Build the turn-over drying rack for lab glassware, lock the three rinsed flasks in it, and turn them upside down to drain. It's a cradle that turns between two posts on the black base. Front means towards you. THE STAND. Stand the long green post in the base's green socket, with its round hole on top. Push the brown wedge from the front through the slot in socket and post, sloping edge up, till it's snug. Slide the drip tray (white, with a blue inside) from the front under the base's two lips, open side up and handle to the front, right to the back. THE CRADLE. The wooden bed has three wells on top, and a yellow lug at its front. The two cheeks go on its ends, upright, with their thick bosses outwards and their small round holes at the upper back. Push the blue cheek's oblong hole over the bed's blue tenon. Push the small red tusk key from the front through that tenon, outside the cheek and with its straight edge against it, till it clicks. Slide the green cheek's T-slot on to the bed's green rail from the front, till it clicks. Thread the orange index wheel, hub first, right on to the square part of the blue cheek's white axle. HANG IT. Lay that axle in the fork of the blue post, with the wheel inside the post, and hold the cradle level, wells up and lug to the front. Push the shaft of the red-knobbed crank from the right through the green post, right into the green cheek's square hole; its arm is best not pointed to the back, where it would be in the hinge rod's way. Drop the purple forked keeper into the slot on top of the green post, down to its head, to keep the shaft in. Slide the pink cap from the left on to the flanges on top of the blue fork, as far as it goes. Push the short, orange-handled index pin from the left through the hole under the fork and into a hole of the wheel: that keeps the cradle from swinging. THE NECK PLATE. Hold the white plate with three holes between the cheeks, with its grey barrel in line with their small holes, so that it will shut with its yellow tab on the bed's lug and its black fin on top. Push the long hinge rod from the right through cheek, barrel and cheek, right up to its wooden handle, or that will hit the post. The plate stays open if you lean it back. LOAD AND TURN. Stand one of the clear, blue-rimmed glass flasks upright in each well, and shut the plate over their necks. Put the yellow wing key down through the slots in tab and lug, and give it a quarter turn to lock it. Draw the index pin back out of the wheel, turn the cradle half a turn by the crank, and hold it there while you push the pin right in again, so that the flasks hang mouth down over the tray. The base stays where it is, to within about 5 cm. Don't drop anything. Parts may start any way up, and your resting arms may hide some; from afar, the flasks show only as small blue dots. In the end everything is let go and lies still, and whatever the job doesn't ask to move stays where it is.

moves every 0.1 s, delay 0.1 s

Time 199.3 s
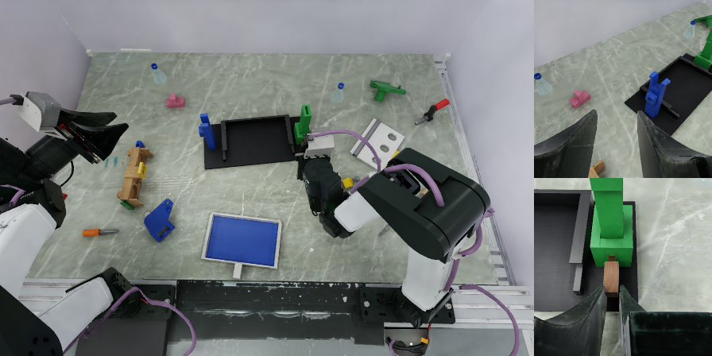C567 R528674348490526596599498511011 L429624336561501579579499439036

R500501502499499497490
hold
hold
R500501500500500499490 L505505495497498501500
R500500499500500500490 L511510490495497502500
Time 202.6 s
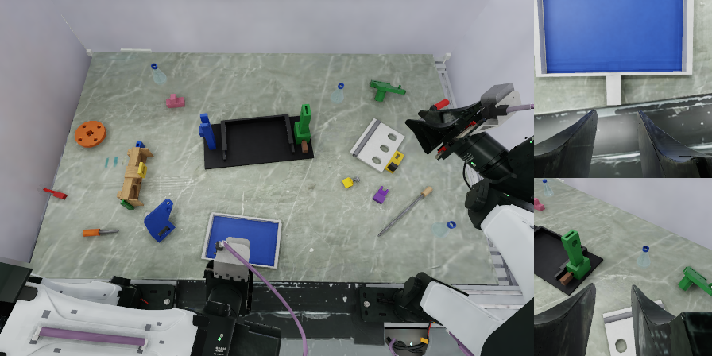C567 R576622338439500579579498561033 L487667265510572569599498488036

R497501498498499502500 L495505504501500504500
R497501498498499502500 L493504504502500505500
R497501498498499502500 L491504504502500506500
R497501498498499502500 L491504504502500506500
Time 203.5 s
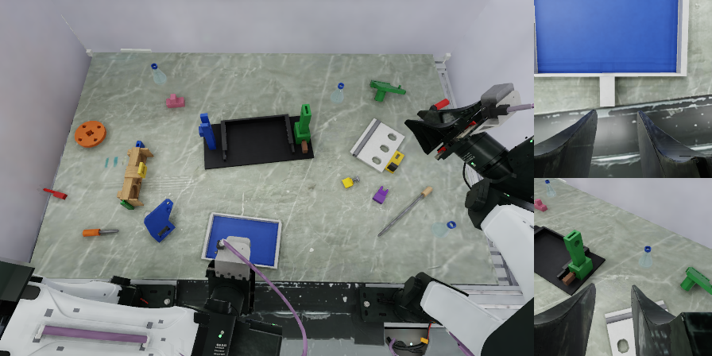C567 R576622338438500578578499562033 L489667265511572568599496489036

R499501499 L491503505502500506500
L491503505502500506500
L491503504502500506500
L491503504502500506500
L491503504502500506500
L491503505502500506500
L491503505502500506500
L492503504502500505500
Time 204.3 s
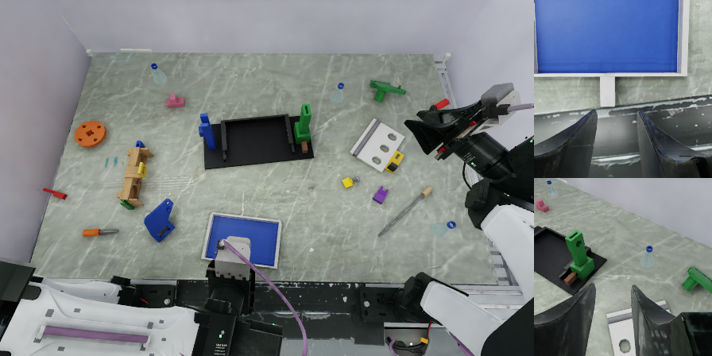C567 R575622338438500578578500562033 L489667265511572568599496489036

L493502504502500505500
L492502504502500505500
L493502504502500504500
L493501504502500504500
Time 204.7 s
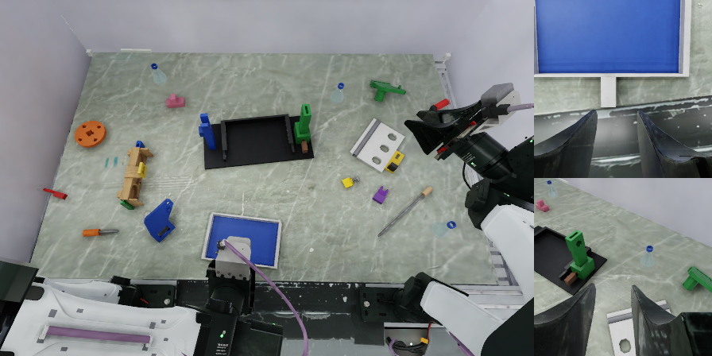C567 R575622338438500578578500562033 L488668265510572568599497489036

L493501504502500504500
L493501504502500504500
L493501504502500504500
L493501504502500504500
L493501504502500504500
L493501504502500504500
L494500503501500503500
L496499502
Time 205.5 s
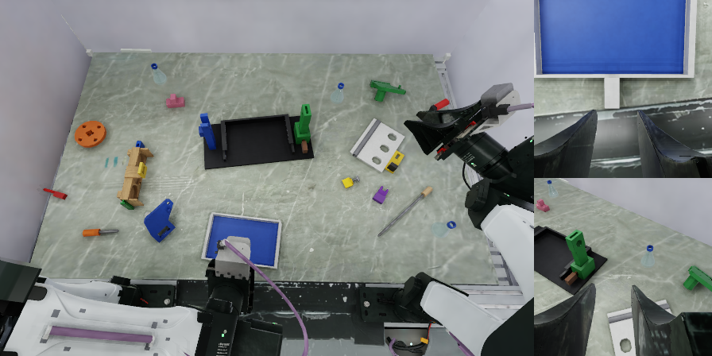C567 R575622338438500578578500562033 L487668266508572569599499489036

L498499502
hold
hold
L501498500
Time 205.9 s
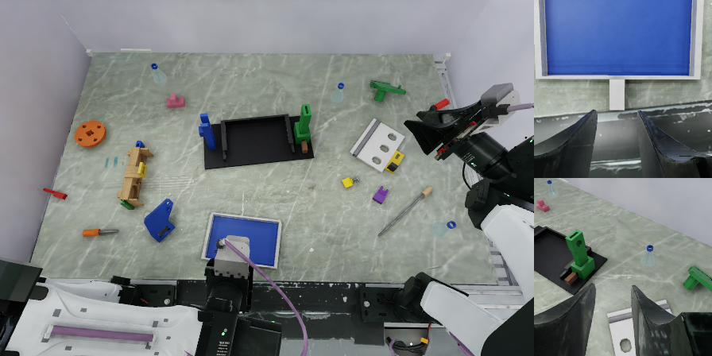C567 R575622338438500578578500562033 L486669266507572569599500489036

L501498500
L501498500
L501504503
L501510506
L502510505
L506511505
L509510504501501497500
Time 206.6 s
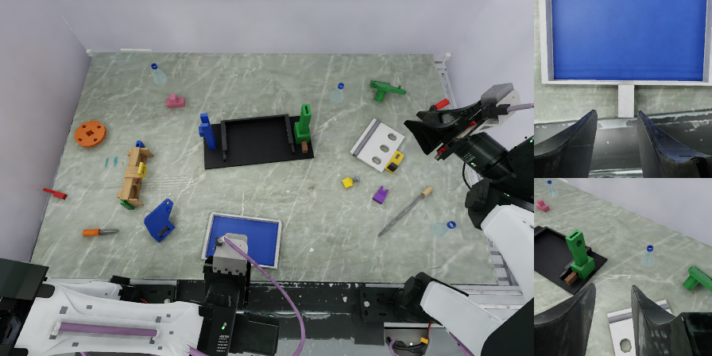C567 R575622338438500578578500562033 L484671268505572569599503490036

L509510505501501497500
L508507504501501497500
L509506504501501496500
L509505504501501496500
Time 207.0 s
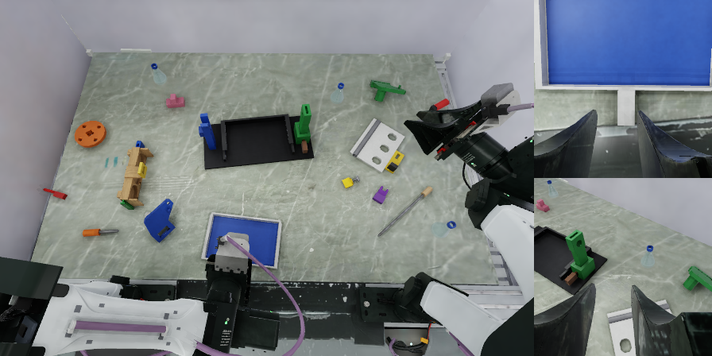C567 R575622338438500578578500562033 L484674269505572569599504489036

L509505504501501496500
L509505504501501497500
L509506504501501497500
L508504503501501497500
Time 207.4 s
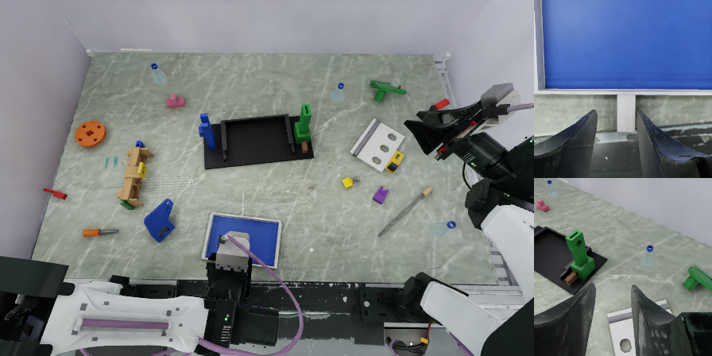C567 R575622338438500578578500562033 L485676270505572569599504489036

L508502502501501496500
L508499501501501496500
L508498501501500496500
L508498501501500496500
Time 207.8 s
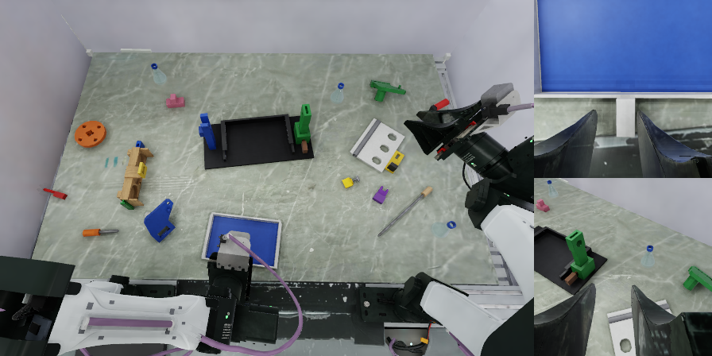C567 R575622338438500578578500562033 L485678270505572569599504488036

L508498501501500496500
L508498501501500496500
L507498501501500497500
L507498501501500497500
L507498501501500497500
L507498501501500497500
L508498501501500496500
L508498501501500496500
L508498501501500497500
L507498501501500497500
L507498501501500497500
L507497501501500496500
L508497501501500496500
L508497501501500496500
L508497501501500496500
L507497501501500497500
L507498501501500497500
L507498501501500497500
L507498501501500497500
L507498501501500497500
L506498501
L506498501
L506498501
L506498501
L506498501
L506498500
L505498500
L504498500
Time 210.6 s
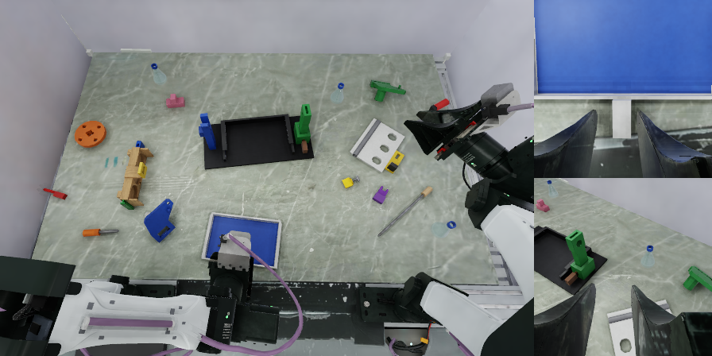C567 R575622338438500578578500562033 L485678270506572569599503488036

L504498500
L504498500
L504499500
L504499500
L504499500
L503499500
L503499500
L503499500
L502499500
L502499500
L502499500
L502499500
L502499500500500499464
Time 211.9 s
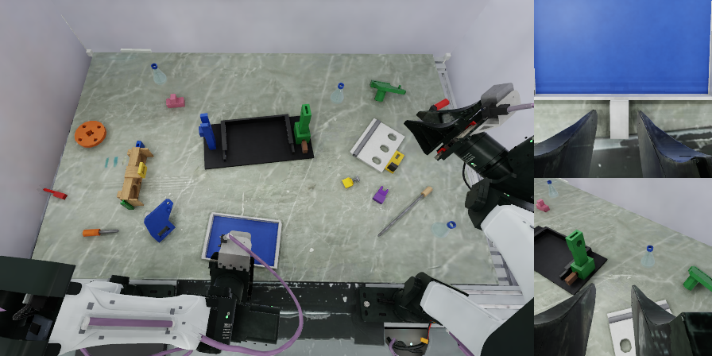C567 R575622338438500578578500562033 L486677270507571570599502488036

L502499500500500499464
L502499500500500499476
L501499499500500500485
L501499499500500500485
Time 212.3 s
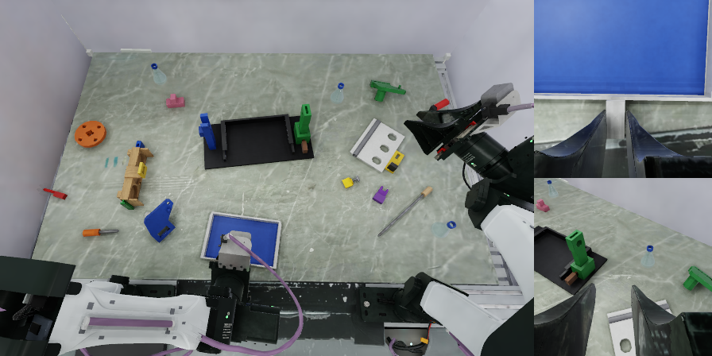C567 R575622338438500578578500562033 L486677271507571570599501488016

L501499500500500500485
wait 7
L502499499
L502499499
L502499499
hold
hold
hold
hold
hold
L496491500500500502490
L492483501500500504490
L492473501500500503490
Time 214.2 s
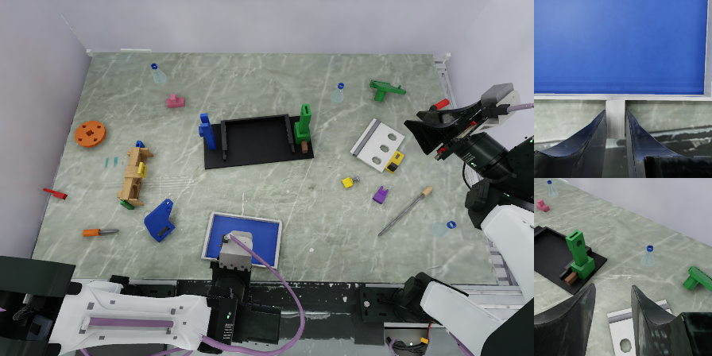C567 R575622338438500578578500562033 L487677270507571570599502488016

L493466501
L499469512499497502490
L505475523498494504490
L511488534498491504490
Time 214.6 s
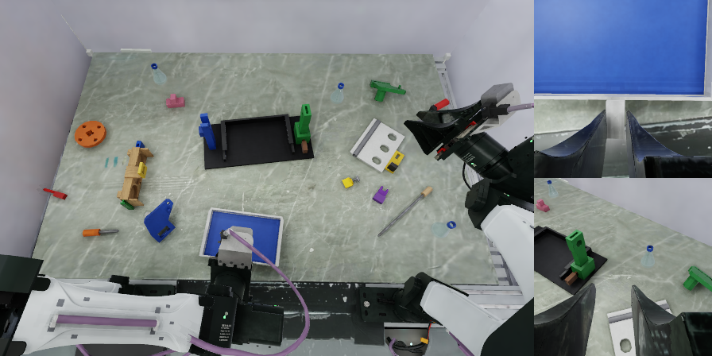C567 R575622338438500578578500562033 L488668272506571570600501490016

L516499536497491503490
L519507534497493501490
L518507524497496499490
L522507527497496497490
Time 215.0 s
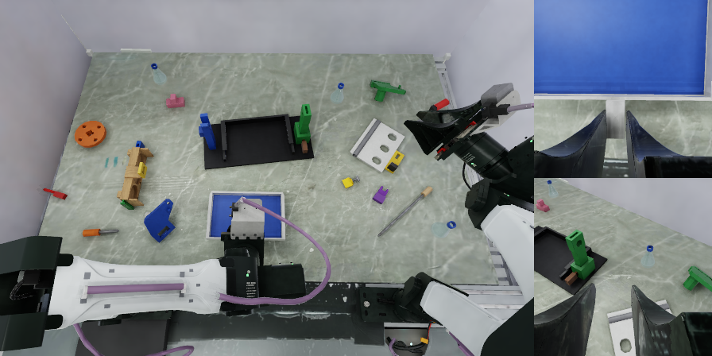C567 R575622338438500578578500562033 L492667284495572569600505502016

L523507530497496496490
L522508530497496497490
L518510530498496497490
L516509525499498497490
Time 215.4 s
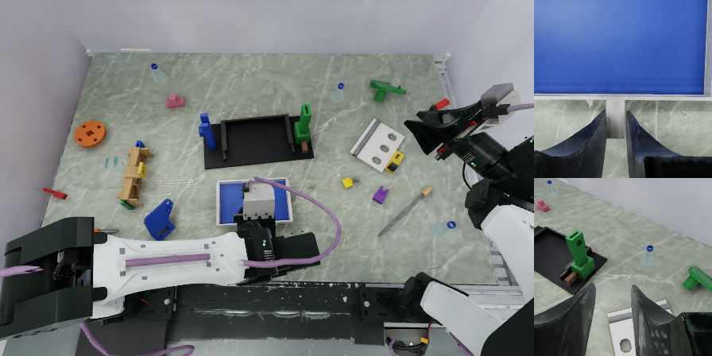C567 R575622338438500578578500562033 L497669293490573568599504509016

L514508523499499497490
L511506521499500497490
L509504518500501497490
L508503515500501497490
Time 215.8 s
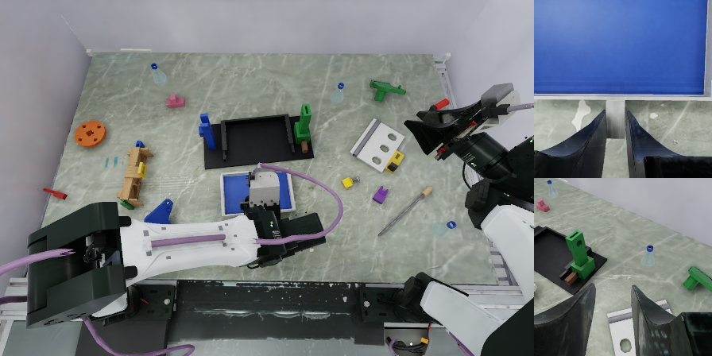C567 R575622338438500578578500562033 L499671300488573568599505512016

L508503512500501497490
L508502512500501496490
L509500512500501496490
L509498512500501495490
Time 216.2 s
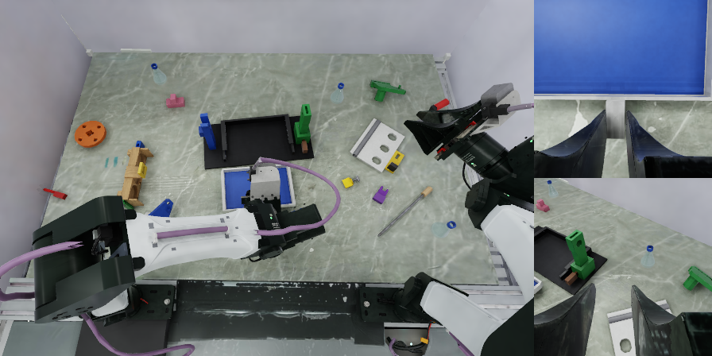C567 R575622338438500578578500562033 L499672303488572568599505512016

L509497511500501495490
L509498508500501496490
L508498505500501496490
L508499503500501496490
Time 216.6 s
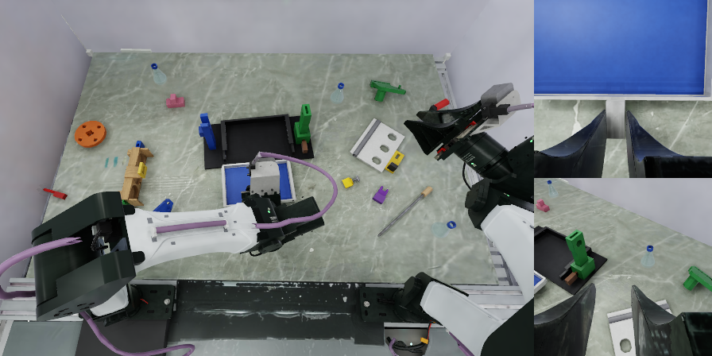C567 R575622338438500578578500562033 L500672306488572568599504513016

L507499502500501496490
L507499502500501497490
L506499502499501497490
L506500502499501497490
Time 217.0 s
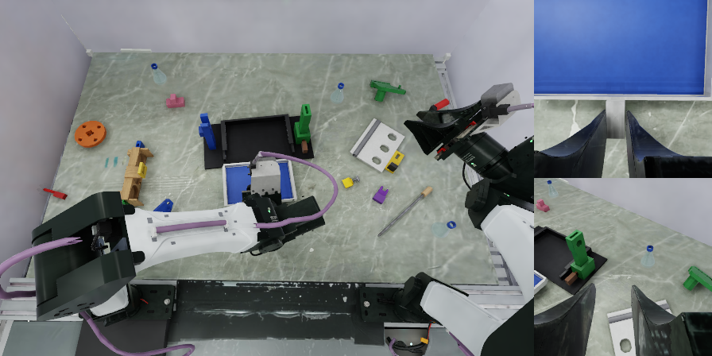C567 R575622338438500578578500562033 L500672306489572568599503512016

L506500502499501497490
L506499502499501497490
L506499502499500497490
L506500502500500497490
L506500502500500497490
L505500501499500497490
L505500502499500497490
L505500502499500497490
L505500501499500497490
L505500501499500497490
L505500501499500497490
L505500501499500497490
L505500502499500497490
L505500502500500497490
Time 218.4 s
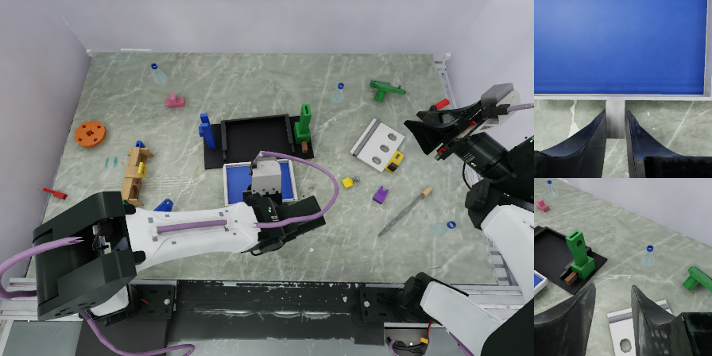C567 R575622338438500578578500562033 L500672306489572568599503512016

L504499502
L504499501
L504499501
L504499501
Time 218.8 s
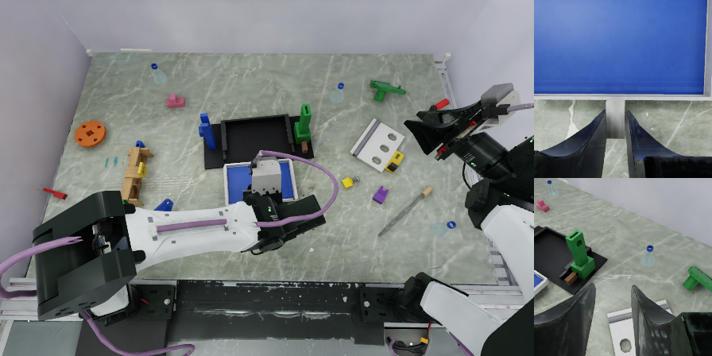C567 R575622338438500578578500562033 L501672306490572568599503512016

L504499501
L504499501
L504499501
L503499501
L502500501
L501500500
hold
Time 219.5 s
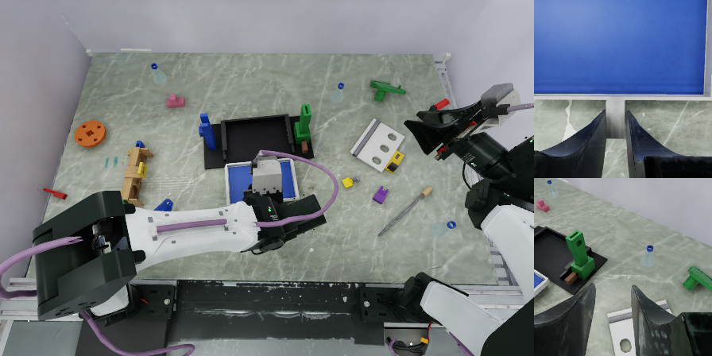C567 R575622338438500578578500562033 L501672307491572568599501512016

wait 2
L499501503
L499503506
L499503506
L499504507
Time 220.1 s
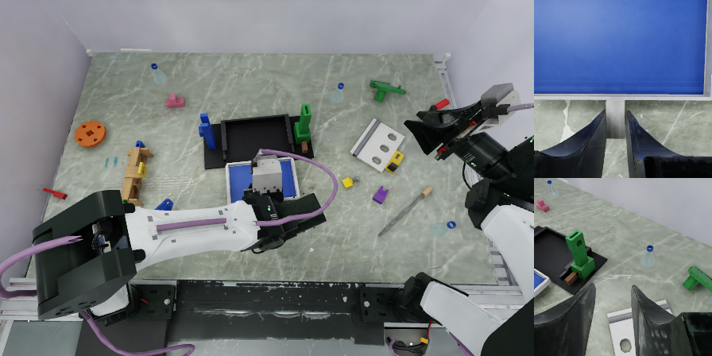C567 R575622338438500578578500562033 L502672307491572568599500513016

L499506507
L499506505
L499505506
L499505507
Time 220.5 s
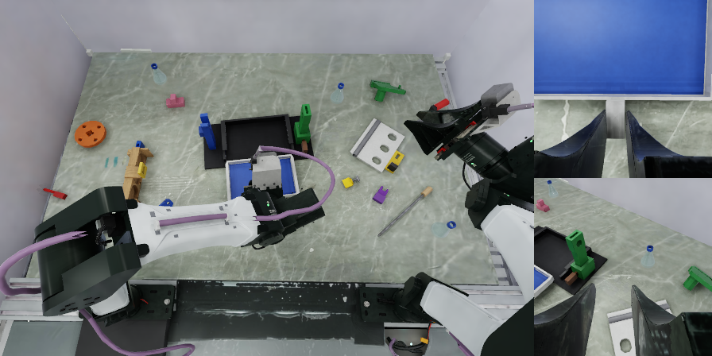C567 R575622338438500578578500562033 L502673309491572568599500513016

L500504505
L500504504
L500503501
L500502500
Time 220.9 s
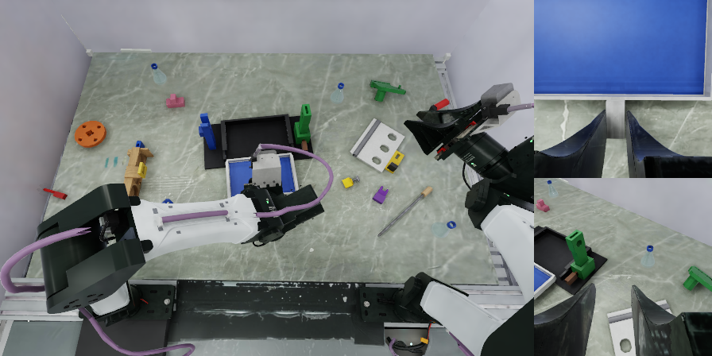C567 R575622338438500578578500562033 L502673311491572568599500513016

hold
hold
hold
hold
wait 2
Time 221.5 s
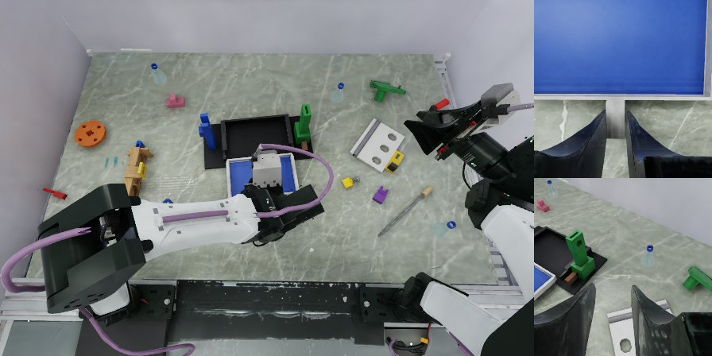C567 R575622338438500578578500562033 L502673311491572568599500512016

hold
hold
L499503502499499500490
L499504503
L499503503
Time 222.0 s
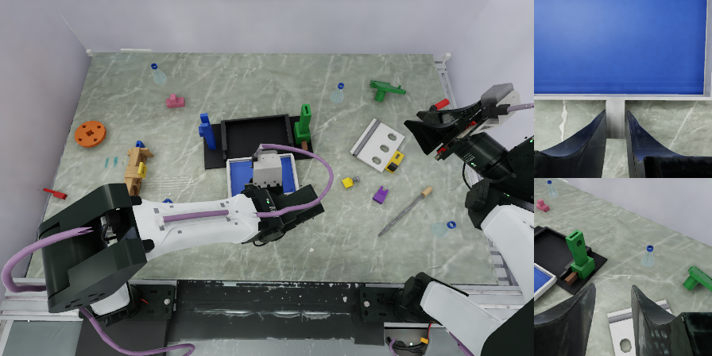C567 R575622338438500578578500562033 L502674311491573568599501512016

L500501502
L502499501
L502499501
L501499501
L501499501
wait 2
L501498502
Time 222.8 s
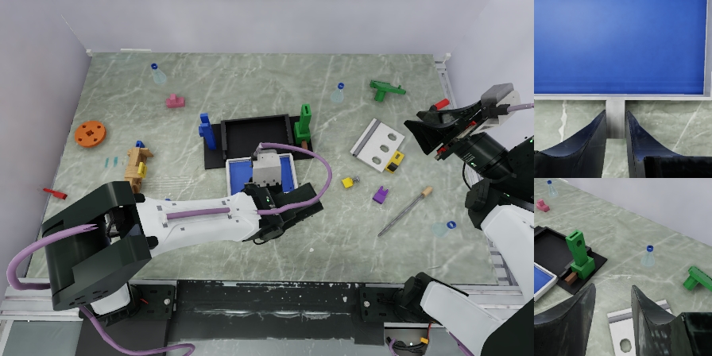C567 R575622338438500578578500562033 L501675312491573568599501513016

L501497504
L501497505
L501498506
L502498507
L502499507
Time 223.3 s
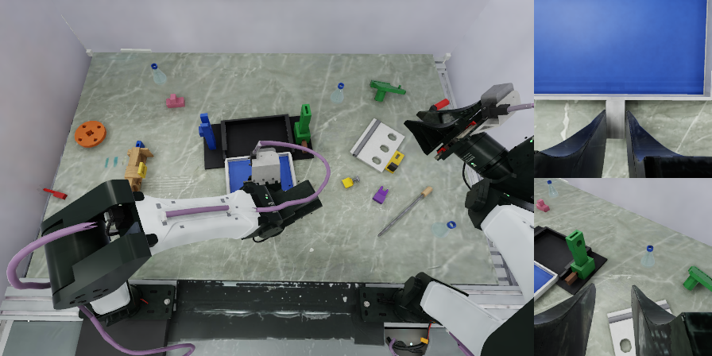C567 R575622338438500578578500562033 L501675313490573568599501513016

L502499505
L502499504
L502498502
L502498502
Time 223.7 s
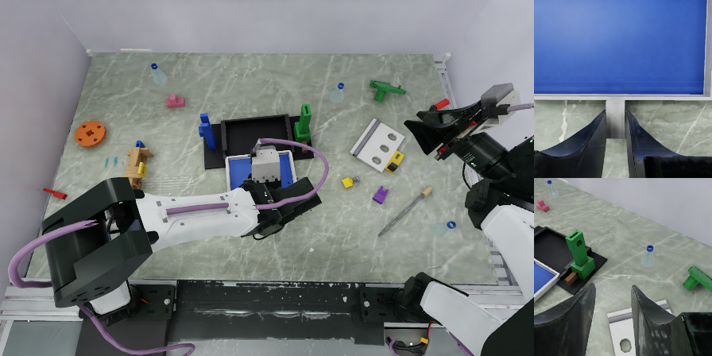C567 R575622338438500578578500562033 L501675314491573568599500513016

L502498501
L501498501
L501498501
L501498501
L501498501
L501498501
L501498501
L501499501
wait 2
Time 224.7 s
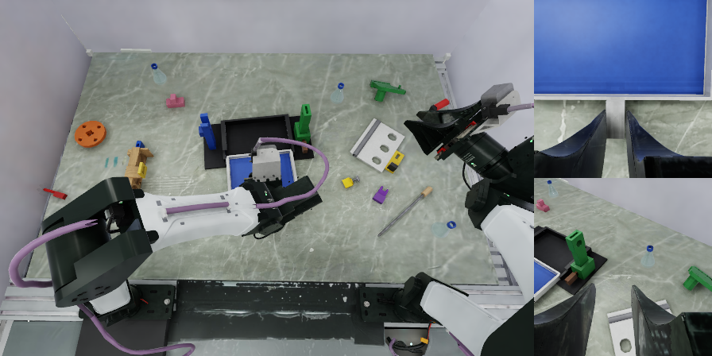C567 R575622338438500578578500562033 L502675314491573568599500513016

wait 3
L499500502
L499501504
L498502506
L499503507
L499502506
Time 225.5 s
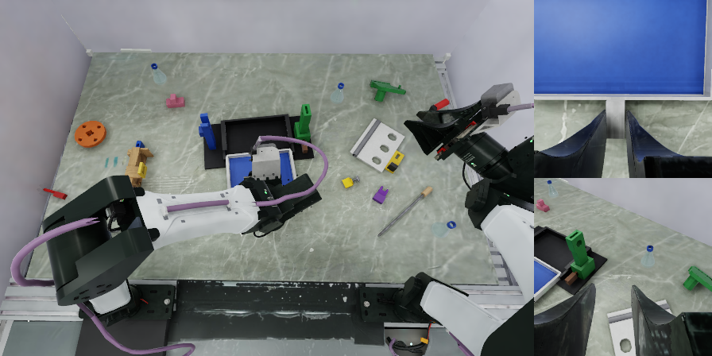C567 R575622338438500578578500562033 L501675315491573568599501513016

L499502504
L499501501
L500501500
hold
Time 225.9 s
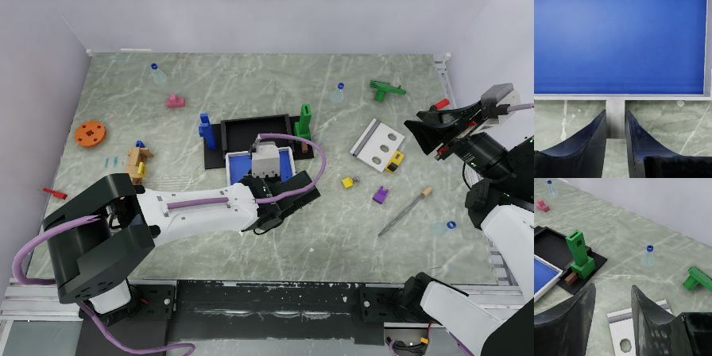C567 R575622338438500578578500562033 L501675317491573568599500513016

L499502503
L499502506
L498502508
L498503509
L498503509
L498503508501500500490
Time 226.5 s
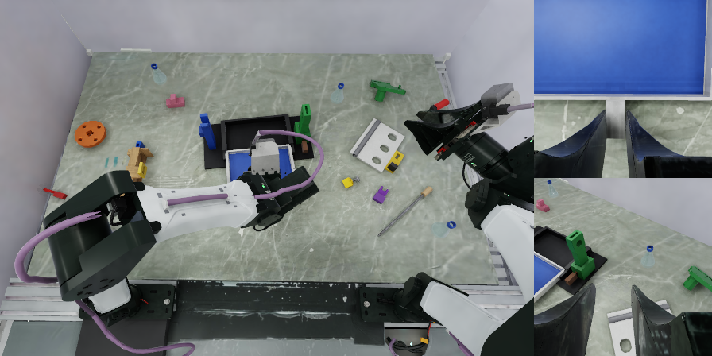C567 R575622338438500578578500562033 L501675319491573568599500513016

L499503505
L499503502
L499502501
L499502500
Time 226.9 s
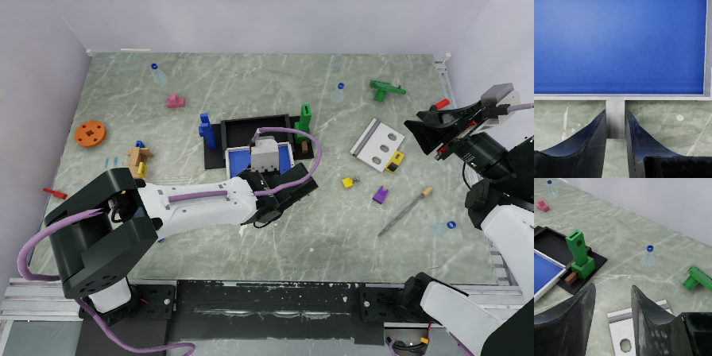C567 R575622338438500578578500562033 L501675320491573568599500513016

L499502500
L499502500
L499502500
L499502500
L499502500
L499502500
L499502500
L499502500
L499502500
L499502500
L499502500
L499502500
L499502499
L499502499
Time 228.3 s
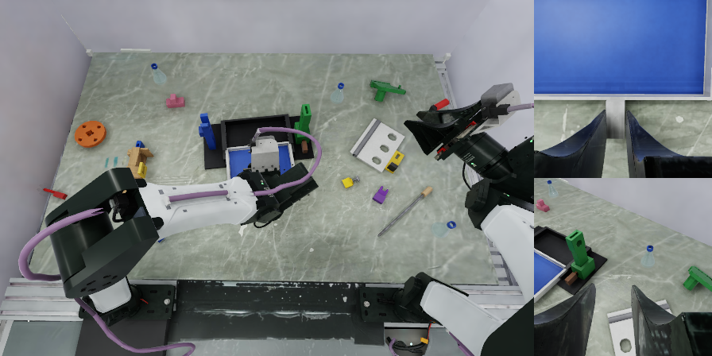C567 R575622338438500578578500562033 L501675321491572569599500513016

L499502499
L499501498
L499501498
L499501498
L499501498
L499501498
L499501498
L499501501
L498501504
L498501506
L498501509
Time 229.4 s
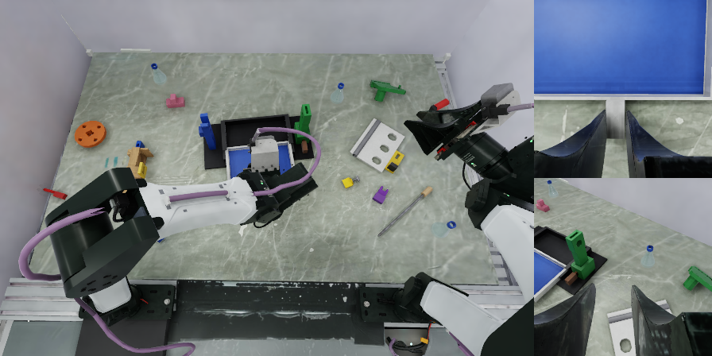C567 R575622338438500578578500562033 L501676321491572569599500513016

L498500510
L499500509
L499500509
L499499510
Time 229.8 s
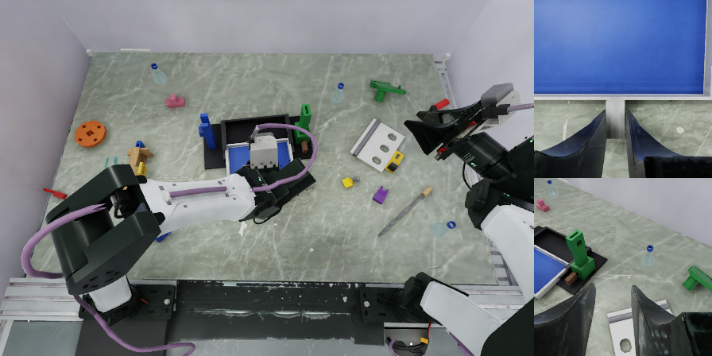C567 R575622338438500578578500562033 L500676323491572569599500513016

L499499510
L499499511
L498499512
L499499511
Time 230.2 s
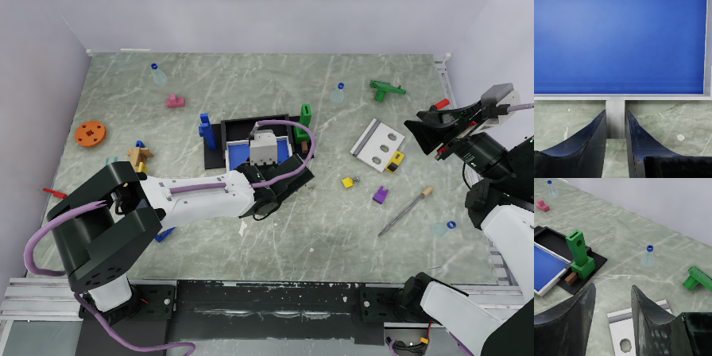C567 R575622338438500578578500562033 L500676325491572569599500513016

L498499511
L498499511
L498499511
L498499512
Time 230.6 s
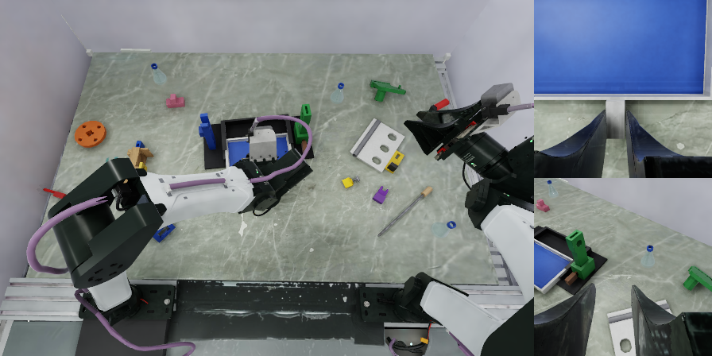C567 R575622338438500578578500562033 L500676328491572569599500513016

L498499512
L498499511
L498499512
L498499512
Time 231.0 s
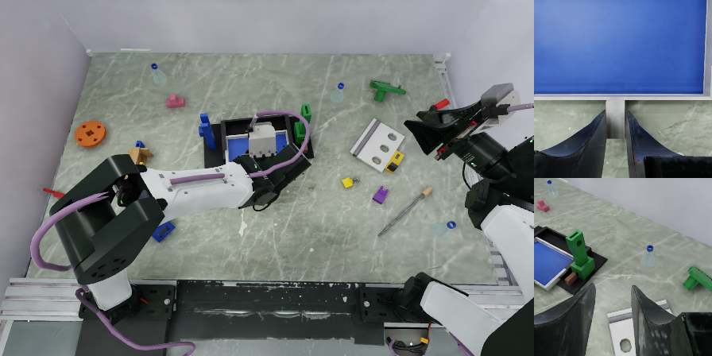C567 R575622338438500578578500562033 L499676330492572569599500513016

L498499512
L498499512
L498499512
L498500512
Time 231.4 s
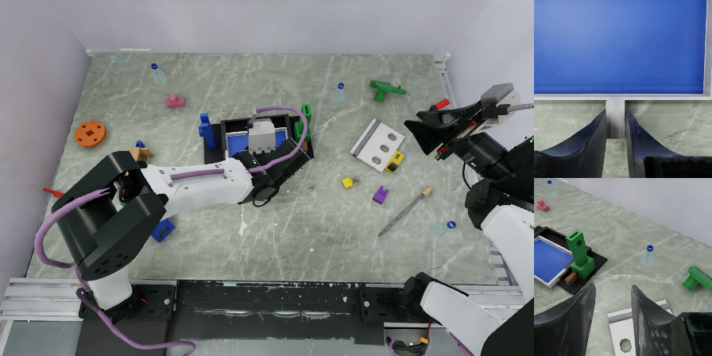C567 R575622338438500578578500562033 L499676333492572569599500513016

L498500512
L498500512
L498500511
L498500509
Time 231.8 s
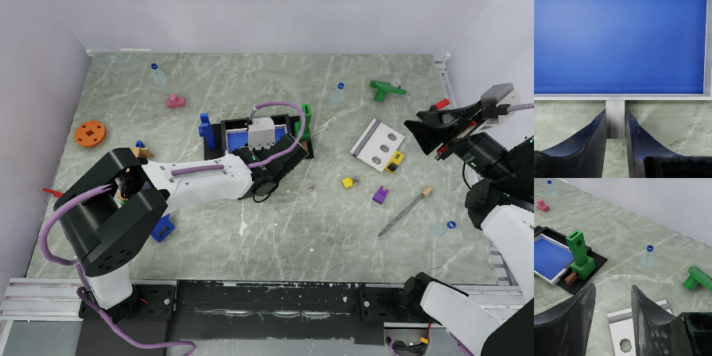C567 R575622338438500578578500562033 L499676335491572569599500513016

L499500506
L499500505
L499500505
L499500505
L499500505
L499500505
L499500505
L499499507
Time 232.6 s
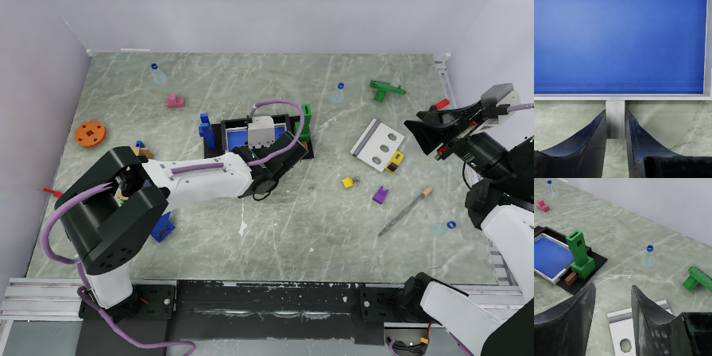C567 R575622338438500578578500562033 L499676336491572569599500513016

L498499508
L499499505
L499499502
hold
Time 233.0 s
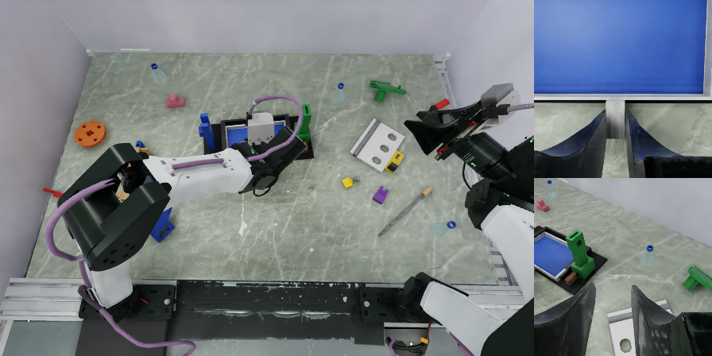C567 R575622338438500578578500562033 L498676338491572569599500513016

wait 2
L499499503499501500490
L499498505
L499498506
L499499507499501500490
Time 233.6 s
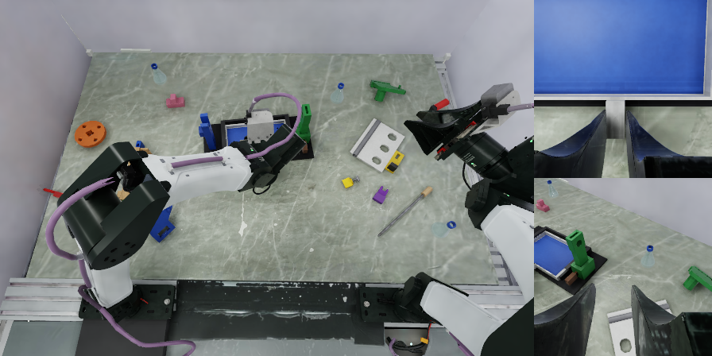C567 R575622338438500578578500562033 L498676339492572568599500513016

L499498508
L499498506499501500490
L499498504
L499498504
